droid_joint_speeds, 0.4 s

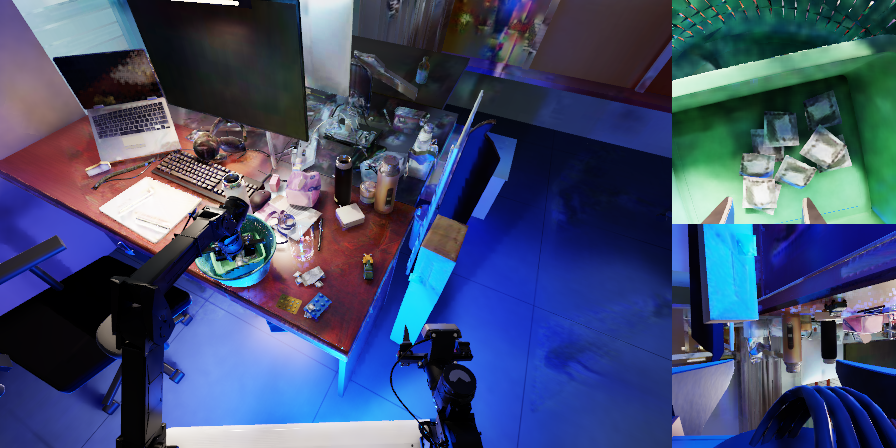R joints -3 3 0 -11 -3 1, 238 -301 88, 96 1 -27, 0 100 4, 88. L joints -15 127 113 -60 -9 -26, 485 194 66, 28 7 -96, 21 -98 -1, 31. Camera -58 -69 839, 65 -3 -76, -3 -100 1

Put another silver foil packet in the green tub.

[0.00, 0.00, 0.00, 0.00, 0.00, 0.00, 0.00, -0.22, -0.10, 0.56, -0.66, 0.10, 0.45, 0.65]
